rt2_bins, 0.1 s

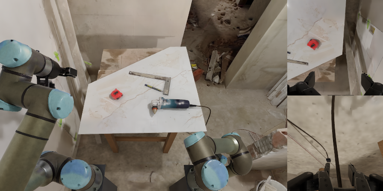R 414 -545 207, 63 47 -62, -60 80 0, 37. L 377 371 1319, 50 0 -87, -1 100 0, 88. Camera -122 15 1898, 56 -1 -83, 0 -100 1

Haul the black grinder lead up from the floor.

0 128 128 128 128 128 128 158 128 128 128 128 128 128 6
